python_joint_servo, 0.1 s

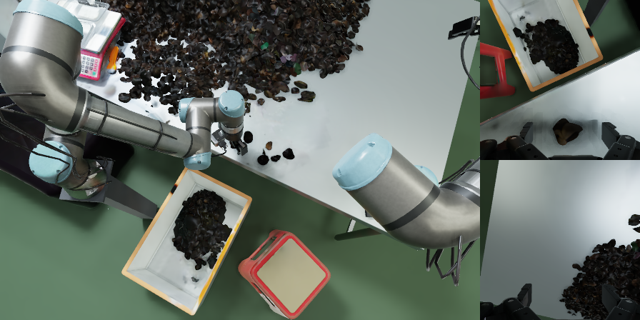R joints 45 -126 111 -95 -70 -42, 375 -616 422, 47 2 -88, -2 100 1, 88. L joints 5 -65 111 -136 -90 -36, 181 18 13, 0 0 -100, 75 67 0, 87. Camera -234 -26 1009, 33 1 -94, 7 -100 1
right.servo_j([0.777, -2.206, 1.936, -1.652, -1.219, -0.741])
right.gripper.move(0.088)
left.servo_j([0.093, -1.134, 1.934, -2.368, -1.576, -0.634])
left.gripper.move(0.087)

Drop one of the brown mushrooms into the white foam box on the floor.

left.servo_j([0.093, -1.143, 1.929, -2.354, -1.575, -0.635])
